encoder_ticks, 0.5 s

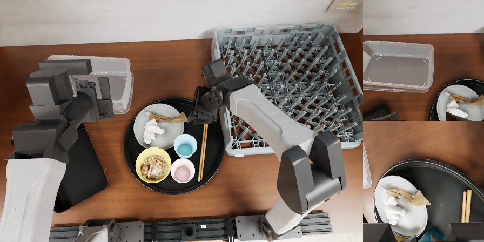R joints 22 108 81 -43 -18 38, 336 -26 102, 19 40 -89, -18 -88 -44, 23. L joints -1 72 72 -41 1 0, 336 238 255, 75 -2 -66, -3 -100 0, 74. Camera 69 22 794, 36 -2 -93, -5 -100 0
2298,3281,2969,1564,1847,2482,23,2040,2864,2868,1577,2056,2053,74

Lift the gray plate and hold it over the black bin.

2302,3296,2951,1565,1842,2489,25,2040,2864,2868,1577,2056,2053,74
